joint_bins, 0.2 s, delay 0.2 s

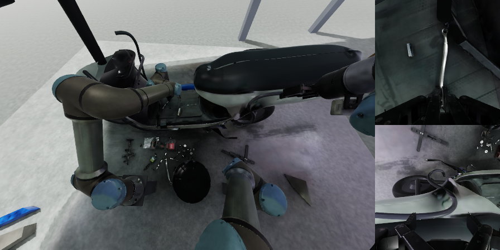R joints 46 -127 110 -96 -72 -41, 374 -409 790, 48 -1 -88, -1 100 -2, 88. L joints 68 -47 79 -122 -90 1, 718 198 369, 0 0 -100, 38 92 0, 6. Camera 65 1 1120, 46 2 -89, 3 -100 -1

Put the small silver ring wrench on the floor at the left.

128 128 128 128 128 128 255 128 123 126 136 128 128 1
